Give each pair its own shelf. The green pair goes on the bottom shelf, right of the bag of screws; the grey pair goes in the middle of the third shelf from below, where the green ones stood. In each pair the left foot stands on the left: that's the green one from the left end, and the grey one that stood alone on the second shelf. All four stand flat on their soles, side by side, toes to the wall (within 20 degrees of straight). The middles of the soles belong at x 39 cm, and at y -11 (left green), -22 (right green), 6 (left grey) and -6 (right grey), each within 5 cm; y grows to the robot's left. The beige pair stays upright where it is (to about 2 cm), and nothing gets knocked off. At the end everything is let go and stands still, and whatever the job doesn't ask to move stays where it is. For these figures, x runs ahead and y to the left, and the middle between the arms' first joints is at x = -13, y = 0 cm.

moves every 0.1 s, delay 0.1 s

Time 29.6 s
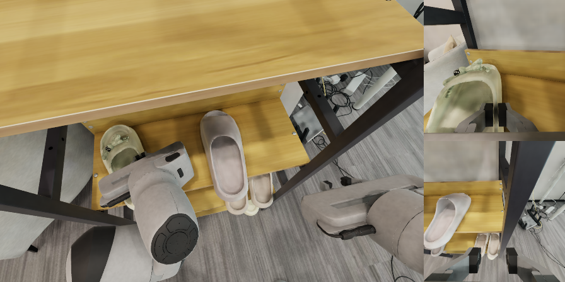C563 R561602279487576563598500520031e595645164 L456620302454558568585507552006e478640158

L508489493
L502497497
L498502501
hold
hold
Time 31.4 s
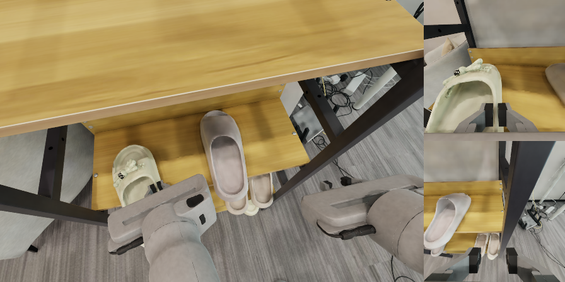C563 R561602279487576563598500520031e595645164 L471616279461558572590508543006e483647139

L516502471499505499495
L516503472499505499495
L517503471498504499495
L517502471497504499495
L517502471497505499495
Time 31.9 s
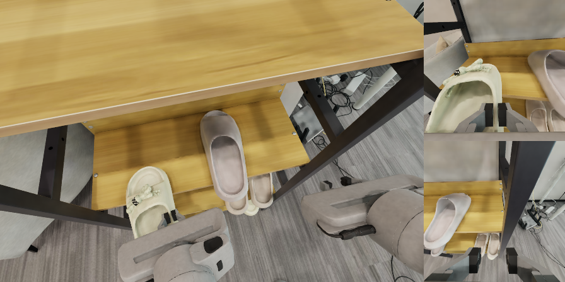C563 R561602279487576563598500520031e595645164 L480617264468560573593507535006e482652127

L518503471497506499495
L517503471498505499495
L517507472497504499495
L517511473496505499495
L516512475496505499495
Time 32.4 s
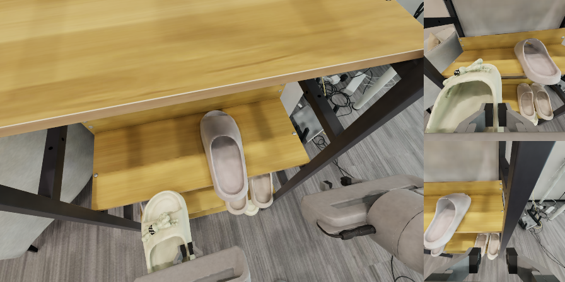C563 R561602279487576563598500520031e595645164 L490619249476565572597507525006e479658118

L511520483497504499495
L507531491496503499495
L505535496496503499495
L504532497496503499495
L503532498496502499495
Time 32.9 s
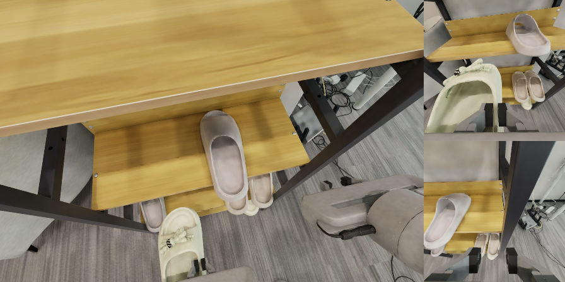C563 R561602279487576563598500520031e595645164 L494633243482570569598507518006e476662111

L501534502496501500495
L502535502497501500495
L503535501497502499495
L502534500497502499495
L502534501497502499495
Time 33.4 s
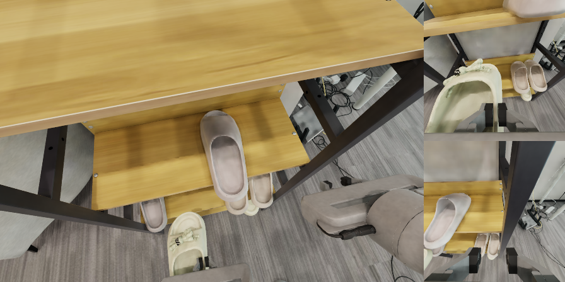C563 R561602279487576563598500520031e595645164 L495652244485575564599508514006e473665107

L502534501497502499495
L503533500497502499495
L502533500496501500495
L503534500496501500495
L503534501497501499495
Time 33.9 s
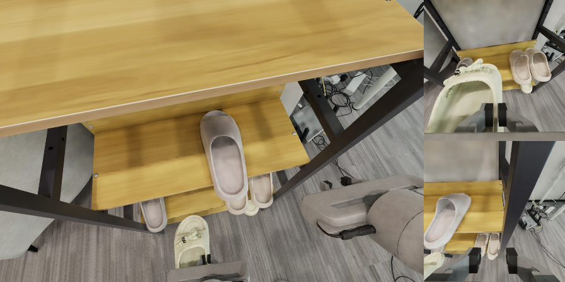C563 R561602279487576563598500520031e595645164 L496669244487580558599508511006e470667105

L503534501497502499495
L503534500497502499495
L503533501497502499495
L504534502
L505534502498501500495
